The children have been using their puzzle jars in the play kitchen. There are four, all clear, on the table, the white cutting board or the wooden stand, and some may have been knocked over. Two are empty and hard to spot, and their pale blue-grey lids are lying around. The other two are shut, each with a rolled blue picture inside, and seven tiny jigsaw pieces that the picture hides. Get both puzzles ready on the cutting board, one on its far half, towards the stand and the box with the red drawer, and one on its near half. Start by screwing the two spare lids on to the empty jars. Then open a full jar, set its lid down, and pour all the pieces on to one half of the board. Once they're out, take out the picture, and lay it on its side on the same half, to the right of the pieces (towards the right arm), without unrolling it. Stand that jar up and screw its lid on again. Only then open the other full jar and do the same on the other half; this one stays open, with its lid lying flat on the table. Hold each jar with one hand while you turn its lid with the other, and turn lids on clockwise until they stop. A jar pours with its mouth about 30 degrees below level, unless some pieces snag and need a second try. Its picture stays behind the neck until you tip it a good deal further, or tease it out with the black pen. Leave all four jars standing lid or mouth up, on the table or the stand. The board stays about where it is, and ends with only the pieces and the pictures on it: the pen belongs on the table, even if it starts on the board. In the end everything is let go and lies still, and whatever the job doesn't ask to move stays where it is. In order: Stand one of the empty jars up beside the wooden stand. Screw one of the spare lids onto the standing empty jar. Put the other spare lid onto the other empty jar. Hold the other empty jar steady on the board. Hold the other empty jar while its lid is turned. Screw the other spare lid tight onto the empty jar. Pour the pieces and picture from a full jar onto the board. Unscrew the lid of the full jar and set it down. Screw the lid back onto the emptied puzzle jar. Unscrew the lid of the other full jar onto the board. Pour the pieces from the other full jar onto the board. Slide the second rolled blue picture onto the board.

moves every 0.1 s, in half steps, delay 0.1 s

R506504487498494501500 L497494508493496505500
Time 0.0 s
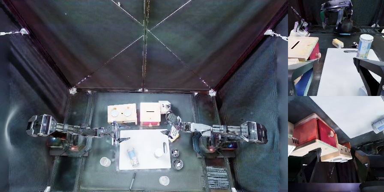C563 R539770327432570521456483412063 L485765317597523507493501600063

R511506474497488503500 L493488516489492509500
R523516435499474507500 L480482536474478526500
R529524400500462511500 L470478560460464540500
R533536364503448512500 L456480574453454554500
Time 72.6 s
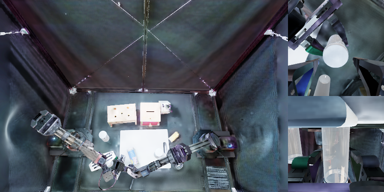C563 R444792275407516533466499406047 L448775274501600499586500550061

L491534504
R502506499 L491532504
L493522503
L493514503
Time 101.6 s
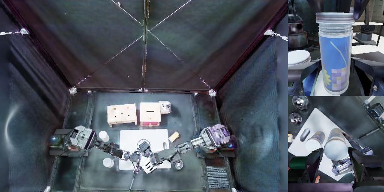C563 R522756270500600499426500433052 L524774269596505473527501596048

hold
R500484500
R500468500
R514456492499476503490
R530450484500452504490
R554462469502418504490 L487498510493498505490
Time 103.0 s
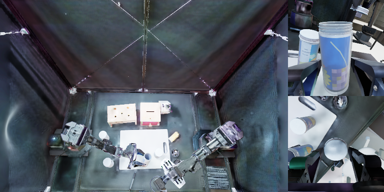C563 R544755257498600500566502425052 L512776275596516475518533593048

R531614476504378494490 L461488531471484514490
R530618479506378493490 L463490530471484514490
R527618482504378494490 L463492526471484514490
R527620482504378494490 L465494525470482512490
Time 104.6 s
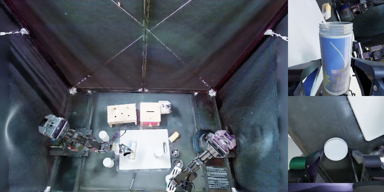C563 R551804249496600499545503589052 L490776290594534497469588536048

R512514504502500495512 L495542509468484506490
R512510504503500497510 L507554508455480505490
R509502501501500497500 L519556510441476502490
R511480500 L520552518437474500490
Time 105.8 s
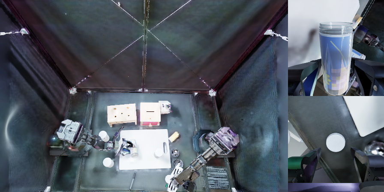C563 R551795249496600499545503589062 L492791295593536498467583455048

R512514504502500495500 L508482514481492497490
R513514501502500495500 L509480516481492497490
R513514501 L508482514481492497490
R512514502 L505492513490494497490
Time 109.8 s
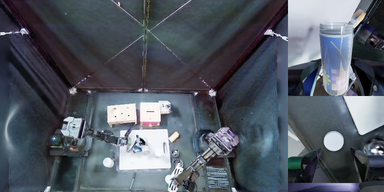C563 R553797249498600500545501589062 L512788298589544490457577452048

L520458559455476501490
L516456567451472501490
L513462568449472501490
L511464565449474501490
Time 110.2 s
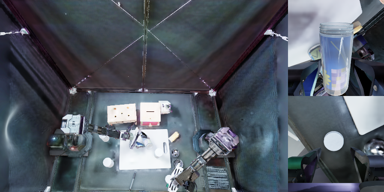C563 R553797249498600500545501589062 L515785307589544489463557426048

L506476547463480500490
L500488532477486501490
L499488513488494498490
L502486510495496498490
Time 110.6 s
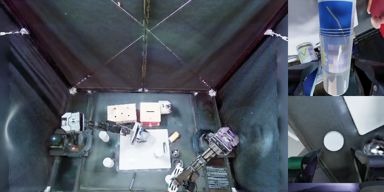C563 R553797249498600500545501589062 L516784314589545489470538413048

L504486509
L503486507
L503488507
L503486507
L503486507
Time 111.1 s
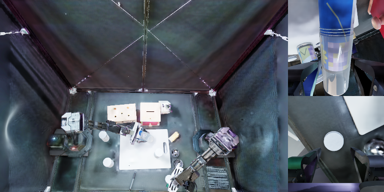C563 R553797249498600500545501589062 L515784314589545489470538412048

L502486506
L503492503
L501496502
hold
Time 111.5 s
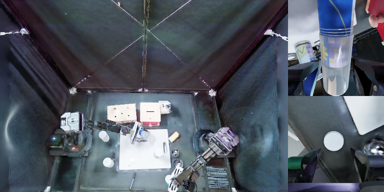C563 R553797249498600500545501589062 L516783315589544489471537412048

hold
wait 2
L499500492508504499490
L498498484518508497490
L495502467529514497490
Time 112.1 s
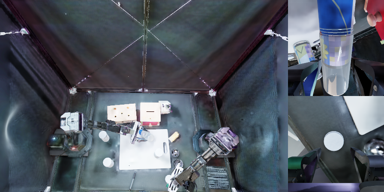C563 R553797249498600500545501589062 L516782315590543491471540413048

L495506450534520499490
L491522441535522501490
L486532443536520503490
L485534441536520503490
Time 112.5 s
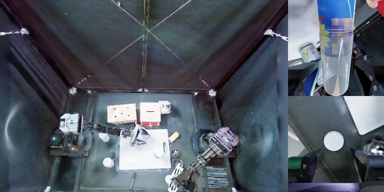C563 R553797249498600500545501589062 L516781309590542491465559427048

L484532440534518504490
L483534438531518502490
L482536434531518502490
L477542434534518504490
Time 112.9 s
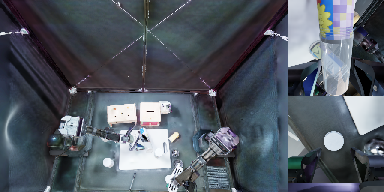C563 R553797249498600500545501589062 L516783300590542491460574446048

L477544432536520503490
L472548431533520502490
L470550437533518502490
L478542440527514502490
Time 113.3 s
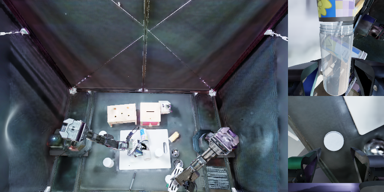C563 R553797249498600500545501589062 L513787289590543490457584467048

L486528439518510501490
L489520457510506503490
L491512471507506501490
L494512485505504502490
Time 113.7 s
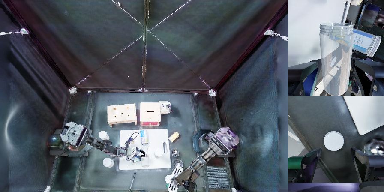C563 R553797249498600500545501589062 L511790280590543490456586477048

L494510491
L496510491
L496510491
L495510489504504500490
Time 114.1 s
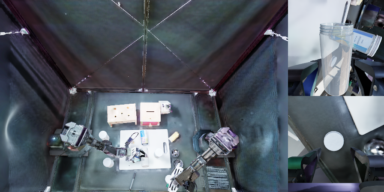C563 R553797249498600500545501589062 L511790281590543491456587477048

L495510489504504500490
L496508491
L497508497
L498506501
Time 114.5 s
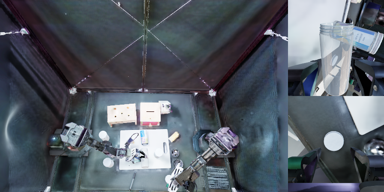C563 R553797249498600500545501589062 L511790279590543490455587478048

L498504501
hold
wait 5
R494506496500486500500 L502490488510510498507
R487510494502474499500 L504478479519520494500
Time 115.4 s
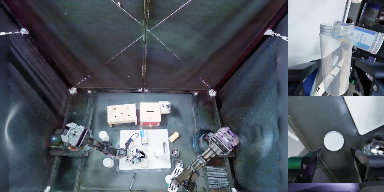C563 R553797249498600500544501590062 L511791279589544490455587480048

R486510493502466499500 L504468455542540487500
R485506491500464500500 L507456437562556477500
R489502494498476501500 L517460424575566467500
R490498497498490501500 L527470422580570459500
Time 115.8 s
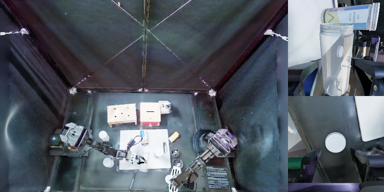C563 R552798248499600500525500597062 L511788272588542479462590519048

R493496499 L544476433580566448500
R493496499 L552480438577564439500
R494496500 L563478447575558429500
R494496500 L566482456573552425500
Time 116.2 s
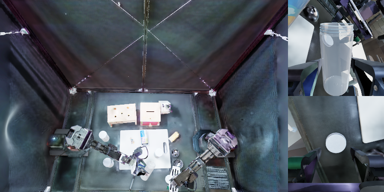C563 R552799248500600500523500597062 L517786258587529460509571570048

R496496500 L566490465567546425500
L564494467562540425500
L554504478549530439500
L542510487536522451500
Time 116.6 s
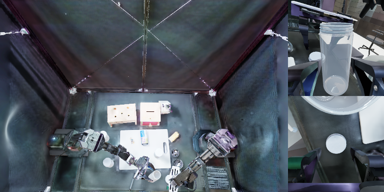C563 R551798248499600500523501597062 L526787250581511443554521582048

L529518497518512471500
L519526505507502486500
L515518509500498494500
L513512510
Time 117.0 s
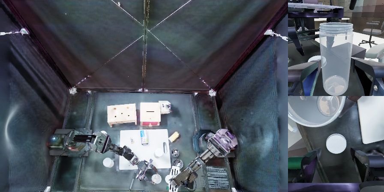C563 R551798248499600499523501597062 L529792248578506437563501578048

L509506511
L507502512
L507502512
L508502514
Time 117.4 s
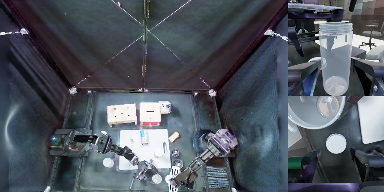C563 R551798248499600499523501597062 L530792247578504437563500578048

L507504512
L508504514
L507502512
L505502513
L505502511
L505502511
L505500511
L505500511
L505500511
L505500511
L505502511
L504502509
L504502509
L504502509
L504500509
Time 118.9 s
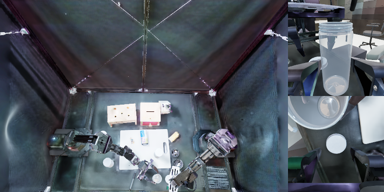C563 R551798248499600499523501597062 L530793248578504438562500578048

L500500506
hold
hold
hold
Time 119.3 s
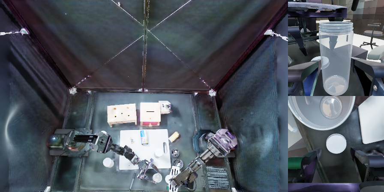C563 R551798248499600499523501597062 L531793249579504438562501579047

hold
R503520501
R504542505503500497500
R507550508
R510550509
R507542508 L498500496
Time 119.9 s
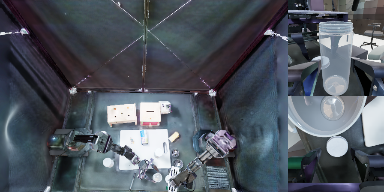C563 R550802248499600499522501597062 L531793249579504438562501579047

R507538508
R507530508
R508526510
R507514506502500499500
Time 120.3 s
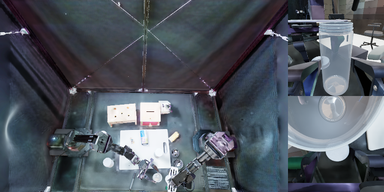C563 R550806248499600499522501597062 L531793249579504438562501579047

R504508505500500500500
R506506504500500500460
R506506504501500497460
R506506504501500497460
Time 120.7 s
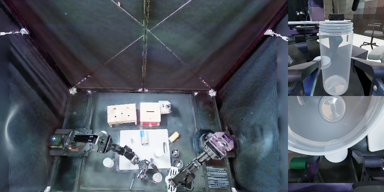C563 R550806248498600499522502598052 L531793249579504438562501579047

R506504504501502497460
R506504504501502497460
R506504504
R505504502
R501482502500500500490
R499460498499500503490
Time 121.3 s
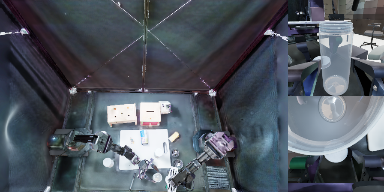C563 R550806248499600499522501597052 L531793249579504438562501579047

R504422494498504501490
R509398490498506501490
R510366483497514499490
R510346481497518499490
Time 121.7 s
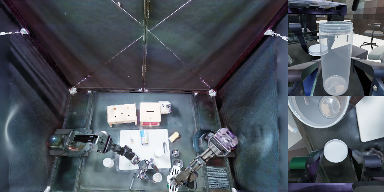C563 R552794249500600500526501597052 L531793249579504438562501579047

R487362484497520499490
R466388490499520498490
R425422502500522500490
R392446516501526502490
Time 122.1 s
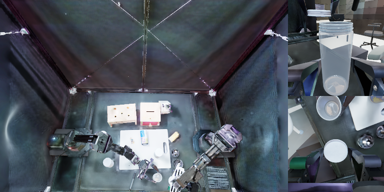C563 R549772247501600499537500593052 L531793249579504438562501579047

R387480520502524504490
R395500519502520504490
R434524512501512502490
R465538505
